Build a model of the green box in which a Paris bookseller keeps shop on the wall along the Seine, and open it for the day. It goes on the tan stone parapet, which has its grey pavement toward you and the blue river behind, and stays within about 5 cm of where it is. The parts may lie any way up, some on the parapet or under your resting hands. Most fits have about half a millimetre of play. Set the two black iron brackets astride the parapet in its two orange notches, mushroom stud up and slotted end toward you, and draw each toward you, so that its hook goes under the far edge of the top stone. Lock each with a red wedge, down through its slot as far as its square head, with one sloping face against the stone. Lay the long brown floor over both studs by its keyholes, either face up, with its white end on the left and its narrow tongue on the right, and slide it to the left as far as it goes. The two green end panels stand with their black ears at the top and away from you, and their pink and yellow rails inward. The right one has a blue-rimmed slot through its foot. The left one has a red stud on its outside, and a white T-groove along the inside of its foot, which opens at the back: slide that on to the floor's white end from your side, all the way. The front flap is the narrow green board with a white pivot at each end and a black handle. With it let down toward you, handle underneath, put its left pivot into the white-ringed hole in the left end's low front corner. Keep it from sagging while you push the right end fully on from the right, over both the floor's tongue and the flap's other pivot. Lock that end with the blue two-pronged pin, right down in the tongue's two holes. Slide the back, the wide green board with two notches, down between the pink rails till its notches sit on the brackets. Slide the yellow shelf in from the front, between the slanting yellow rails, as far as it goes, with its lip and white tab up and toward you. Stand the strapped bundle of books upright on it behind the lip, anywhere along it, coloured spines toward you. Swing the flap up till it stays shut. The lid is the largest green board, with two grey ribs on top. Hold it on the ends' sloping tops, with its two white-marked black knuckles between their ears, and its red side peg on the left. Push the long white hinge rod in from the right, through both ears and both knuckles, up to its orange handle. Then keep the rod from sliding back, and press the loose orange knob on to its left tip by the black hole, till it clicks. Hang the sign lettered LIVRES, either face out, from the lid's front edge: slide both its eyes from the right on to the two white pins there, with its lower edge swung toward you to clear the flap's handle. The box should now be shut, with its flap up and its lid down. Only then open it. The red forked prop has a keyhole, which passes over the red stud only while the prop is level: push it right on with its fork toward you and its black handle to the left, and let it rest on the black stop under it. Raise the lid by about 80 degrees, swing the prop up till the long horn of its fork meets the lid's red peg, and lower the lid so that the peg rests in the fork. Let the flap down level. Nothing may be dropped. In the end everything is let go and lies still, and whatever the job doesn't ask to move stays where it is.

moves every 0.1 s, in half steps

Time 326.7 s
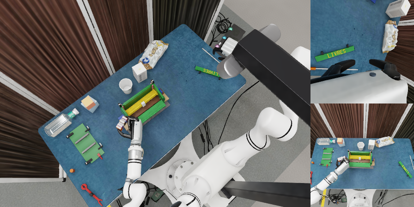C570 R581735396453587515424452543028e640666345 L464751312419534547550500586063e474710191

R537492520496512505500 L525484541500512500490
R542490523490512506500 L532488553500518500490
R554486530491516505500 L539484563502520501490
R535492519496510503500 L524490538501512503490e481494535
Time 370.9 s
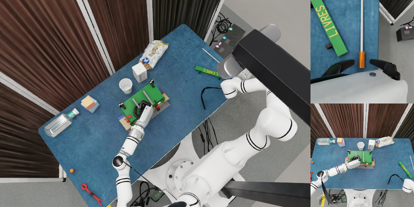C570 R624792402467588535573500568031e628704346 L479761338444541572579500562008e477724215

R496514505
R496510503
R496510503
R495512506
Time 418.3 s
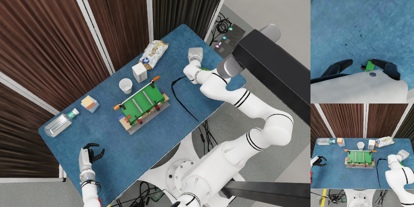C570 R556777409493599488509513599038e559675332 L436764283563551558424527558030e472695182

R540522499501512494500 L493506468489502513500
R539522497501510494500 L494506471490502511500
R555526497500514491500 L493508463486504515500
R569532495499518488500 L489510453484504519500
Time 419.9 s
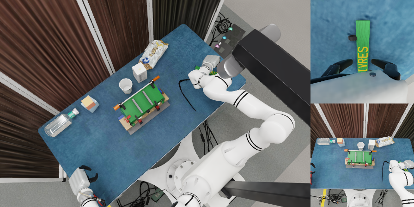C570 R584793408505599489534509594038e566694337 L428768255537587532419514557030e475677174

R499506497 L498504486494502508500
R499506497 L499502488495502506500
R499506497 L500502487496502505500
R499506497 L498502486495502506500
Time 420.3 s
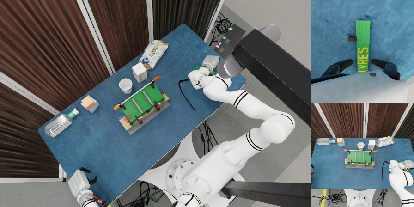C570 R584794408505599489534509594038e566694337 L427769253533590528419512557030e475675174

L500502491
L502502496
hold
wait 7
R500502500
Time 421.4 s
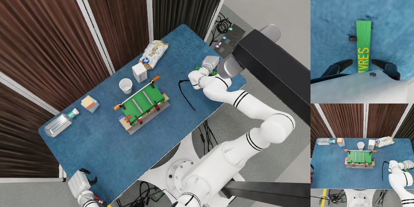C570 R584794407506599489533509594039e567695337 L427769252532591527419512557030e475675174

R501506498
R501510498
R501514498
R501510498
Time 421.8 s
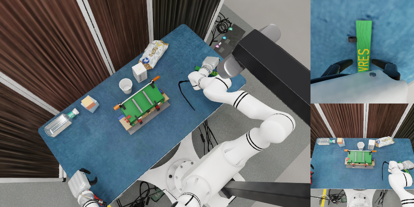C570 R584796407506599489533509594039e567697337 L427769252532591527419512557030e475675174

R501510498
R500510500
R501510498
R500506500
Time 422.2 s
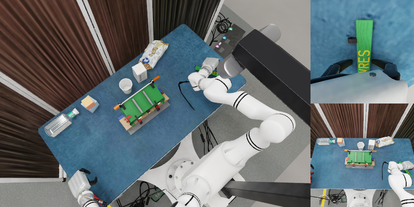C570 R584798407506599489533509594039e568699337 L427769252532591527419512557030e475675174

R500504500
R500504500
R500506500
R500506500
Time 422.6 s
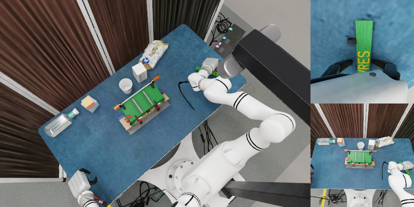C570 R584799407506599489533509594039e568700337 L427769252532591527419512557030e475675174

R500504500
R500500500
hold
hold
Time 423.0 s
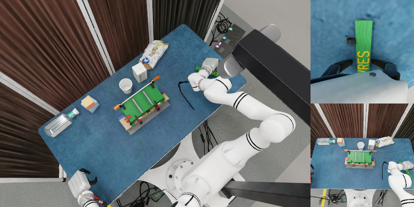C570 R584799407506599489533509594039e568700337 L427769252532591527419512557030e475675174

hold
hold
R497502501500500500489
R496502503499500502489
R499502502499500502490
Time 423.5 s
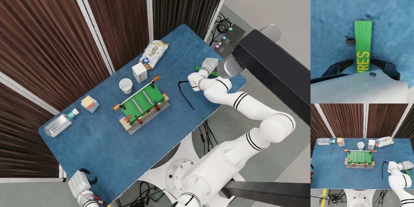C570 R584799407506599489533509594033e569701337 L427769252532591527419512557030e475675174

R500504500499500502494
R500502500500500500474
R500500500500500500476
R500500500500500500481
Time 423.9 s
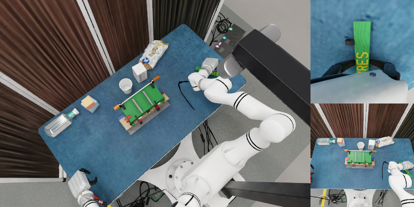C570 R584799407505599488533509594026e569700337 L427769252532591527419512557030e475675174

R500500500500500500481
R500500500500500500481
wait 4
R500492500 L498500490496500503500
R500486500 L495502482494502508500
R496466498500502500490 L490506464489502515500
R495450496 L487508449483502521500
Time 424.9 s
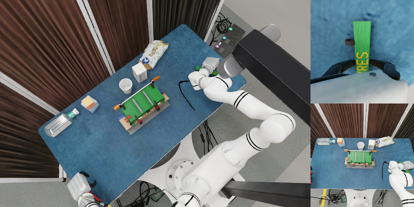C570 R584797406505599488534510593026e568697338 L426769249527594523419509558030e476674174

R489446481496510505490 L483510439479502525500
R487454463488518506490 L482510436478504527500
R481466447485528508490 L485510439482504524500
R478474439484532510490 L486510442482502523500
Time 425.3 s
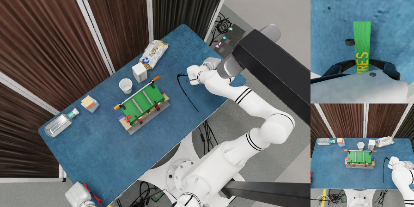C570 R582788400500598481545517588026e566685339 L423771236509599507420503560030e477672173

R477478436483534512490 L490508460488502516500
R477476438484534510490 L497506474493500510500
R476476440482534509490 L497504488495500506500
R474476439482534509490 L502504496
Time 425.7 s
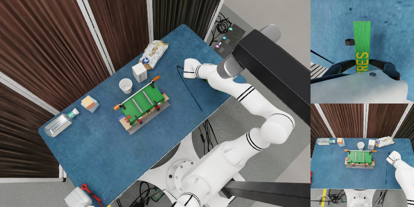C570 R577783385485594469564533569026e568679341 L421772229499600499420500560030e479673171

R475476441484536510490 L503502504
R478478440481534511490 L502500505
R477478442481534511490 L500500504
R474478443482534509490
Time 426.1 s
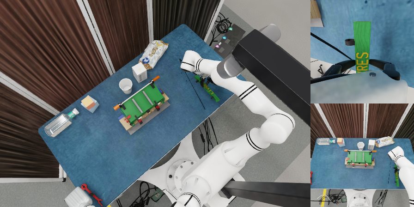C570 R572779373470588463575546547026e571677343 L421772229500600499420500560030e479673171

R471478444482534509490
R472478447482534509490
R471478449482534509490
R469478450481534511490
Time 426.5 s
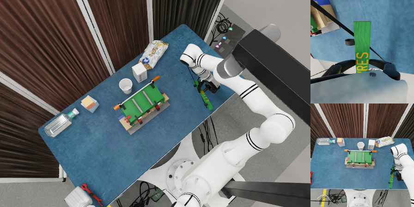C570 R566775363457581461580555525026e573678345 L421772229500600499420500560030e479673171

R465478452481534511490
R466478455480534508490
R463478456480534508490
R463480456481534511490
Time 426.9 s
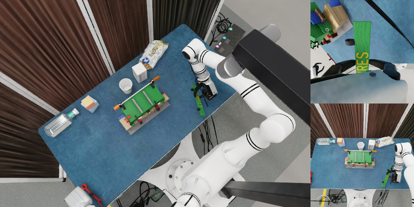C570 R558770352440571464578563494026e576680346 L421772229500600499420500560030e479673171

R460480459481534511490
R460478459480532510490
R456478461480532510490
R456478463482534509490
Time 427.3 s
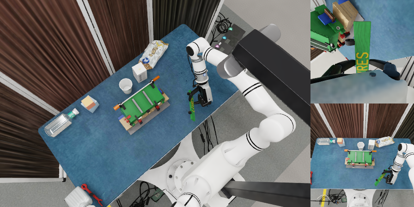C570 R550767345428563470570565471026e579681348 L421772229500600499420500560030e479673171

R454478467482534509490
R452478466481532511490
R450478470481532511490
R449478471481532511490
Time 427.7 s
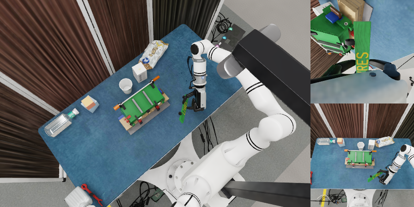C570 R539762338418554483553564444026e586680351 L421772229500600499420500560030e479673171

R448478470481532511490e546508515
R447478472481532511490e550512515
R442476472482532514490
R443476475482534514490
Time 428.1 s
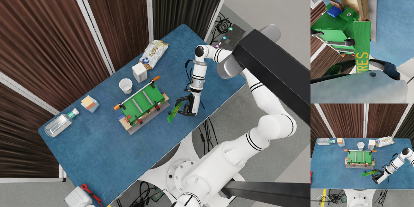C570 R528758332411546497533559426026e594682354 L421772229500600499420500560030e479673171

R447478477483532512490
R453482482484528510490e540526504
R465486485488520507490e534532503
R470488488492516507490
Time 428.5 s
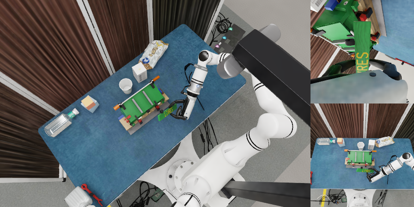C570 R520754329410541510515552416025e601686354 L421772229500600500420500560030e479673171

R472488489493514505490
R478492490494512504490
R483494494494510504490e519524498
R487496494495508502490e519526498
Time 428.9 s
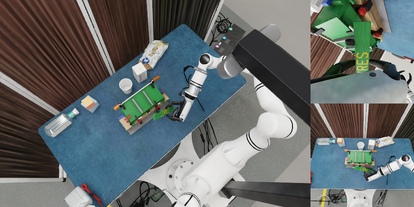C570 R516753328410540515507549413025e604688354 L421772229500600500420500560030e479673171

R489494495496506503490
R487494494496506503490
R489496495496506503490
R487496494496508503490
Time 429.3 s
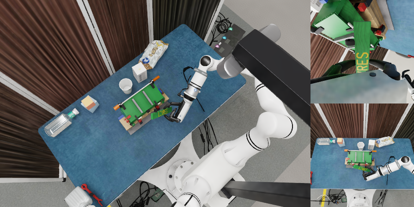C570 R513752327410538519502547412025e606690354 L421772229500600500420500560030e479673171

R491498496497506501490
R496500498
Re504512497
Re504512497
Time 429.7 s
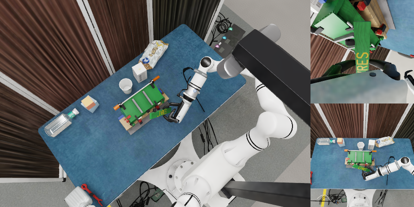C570 R512752326410538520500546411025e607691354 L421772229500600499420500560030e479673171

hold
hold
hold
hold
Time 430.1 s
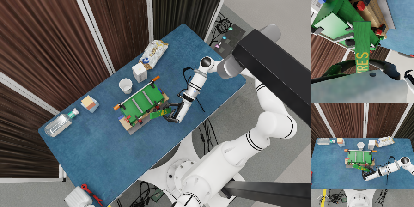C570 R512752326410538520500546411025e607692354 L421772229500600500420500560030e479673171

hold
hold
hold
hold
R500504500502500496490
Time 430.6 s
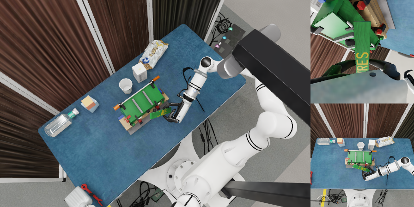C570 R512752326410538520500546411025e607692354 L421772229500600500420500560030e479673171

R499506502506500492490
R497514507515500483490
R495520511522498477490
R495522511526498475490
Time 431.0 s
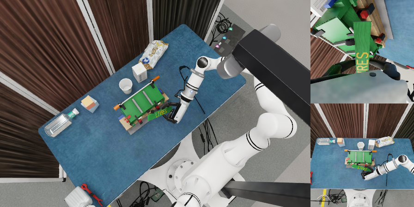C570 R512755328416549525507555416025e602685354 L421772229500600500420500560030e479673171

R495524511526498473490
R495526511527498471490
R494526513527498471490
R493524514526498473490e436470481
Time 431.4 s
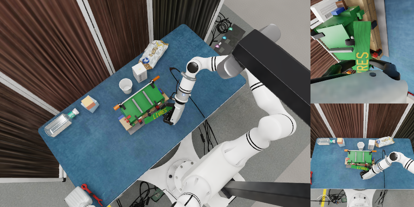C570 R511761330428560535520566427025e589675352 L421772229500600500420500560030e479673171

R493524514526498473490e432478474
R495526511526496473490
R495526511527496471490
R493526514524498474490
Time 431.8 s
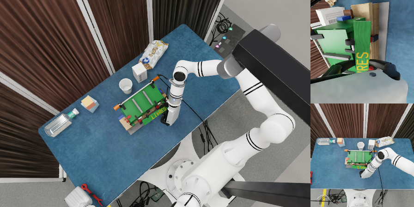C570 R510766333441566546535572440025e575672346 L421772229500600500420500560030e479673171

R489524513519498478490
R493516510513498486490
R492512507505498494490
R492512512504500495490
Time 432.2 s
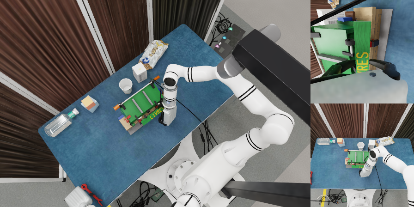C570 R508769334446568550541573446025e567673340 L421772229500600500420500560030e479673171

R490512511
R490510506
R495508506501500498490
R493506505
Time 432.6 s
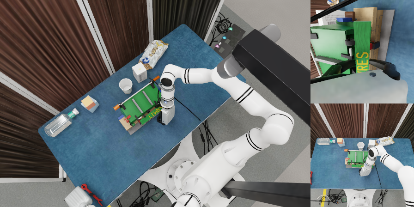C570 R507771336447568551542573446025e564676338 L421772229500600500420500560030e479673171

R490506506
R489506508
R491506509
R491506509
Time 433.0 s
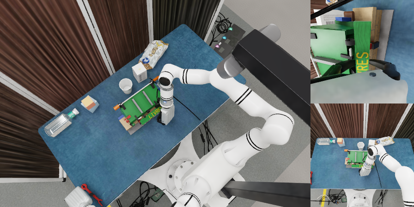C570 R507771336448570550544572445025e563678337 L421772229500600500420500560030e479673171

R491506509
R491506509
R491506509
R491506509
R491506509
R491506509
R493504505505500504490
R495502502506500505490
R496500498506500505490
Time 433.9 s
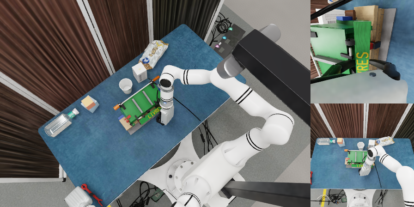C570 R506771336447567552542574447025e563677337 L421772229500600500420500560030e479673171

R496500494506500505490
R495504497506500505490
R496506500506498505490
R496506503
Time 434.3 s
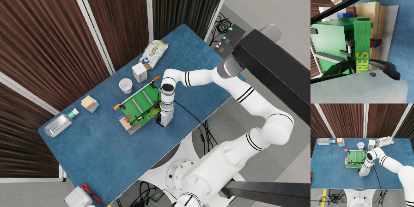C570 R505772335444563554539577451025e564675338 L421772229500600500420500560030e479673171

R499504502
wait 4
R499500502
R498500504
R498498504
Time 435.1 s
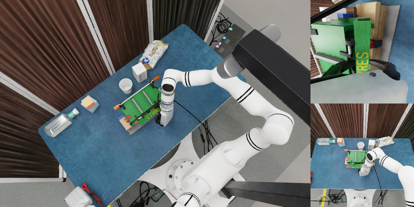C570 R504772336444562555539578451025e564675338 L421772229500600500420500560030e479673171

R498496504498502499490
R498496504
R497496501
R497498496
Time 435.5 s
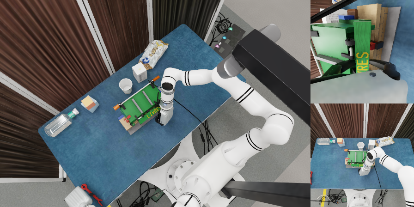C570 R504772337445563555539578450025e564675338 L421772229500600500420500560030e479673171

R497498496
hold
R499498497
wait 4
R498498499
R496500498
R496500498
R496500498
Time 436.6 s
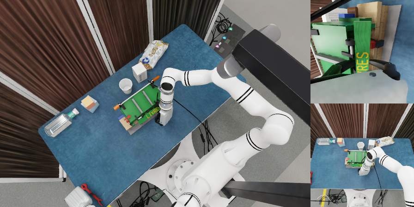C570 R504772336445563555539577450025e564675337 L421772229500600500420500560030e479673171

R497500496
R495502496
R495502496
R494500495
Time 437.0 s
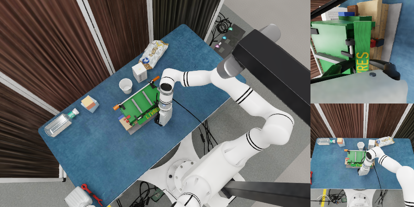C570 R503772336445563555539577450025e563676337 L421772229500600500420500560030e479673171

R492500494
R491500491
R491500491
R490498493
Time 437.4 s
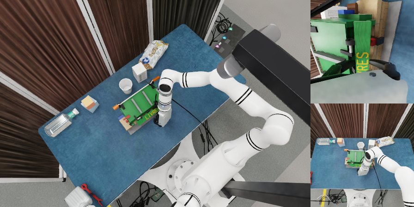C570 R502772335445563555540577450025e562676336 L421772229500600500420500560030e479673171

R488498492
R500500500
R500500500500500500490
hold
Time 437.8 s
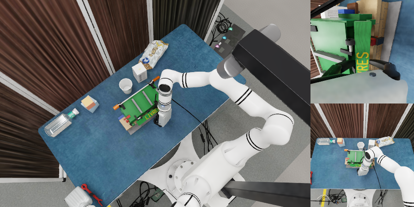C570 R502772335445563555540577450025e562676336 L421772229500600500420500560030e479673171

hold
hold
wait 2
R500500500497502501490
R500500500
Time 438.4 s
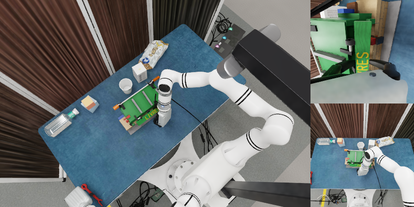C570 R502772334446564554540577450025e562676335 L421772229500600500420500560030e479673171

R499502497
R498502499
R496500498
R495500496
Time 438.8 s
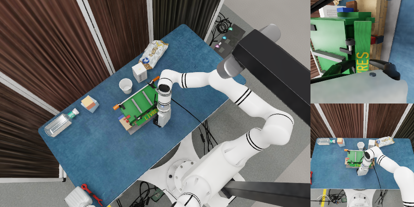C570 R502772334446564555539577449025e562677335 L421772229500600500420500560030e479673171

R494498495
R495500493
R494500495
R495500493
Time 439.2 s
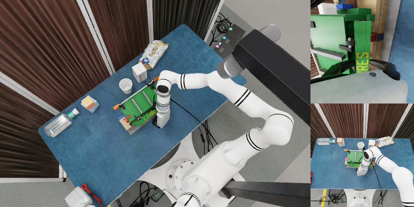C570 R500772333446564555539577450025e560677334 L421772229500600500420500560030e479673171

R494498495
R495498496
R497500496
hold
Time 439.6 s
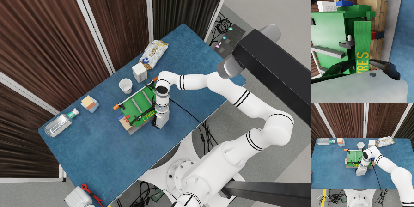C570 R500772332446564555539577450025e560677333 L421772229500600500420500560030e479673171

hold
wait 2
R501498498497502501514
R500498500497502501512
R500500500499500502511
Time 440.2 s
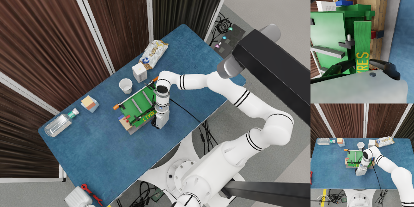C570 R499772332446564554539576449026e560677334 L421772229500600500420500560030e479673171

hold
hold
hold
R501502498500500500511
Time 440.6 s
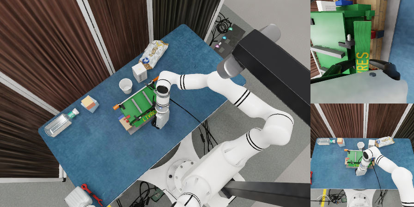C570 R499772332445564554539577449027e560677334 L421772229500600500420500560030e479673171

R504502495500500500511
R504502497500500500508
R504502500
hold
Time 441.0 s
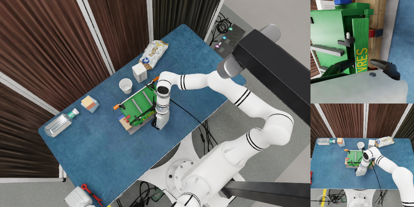C570 R500772331445564554538577448033e560677334 L421772229500600500420500560030e479673171

hold
hold
hold
hold
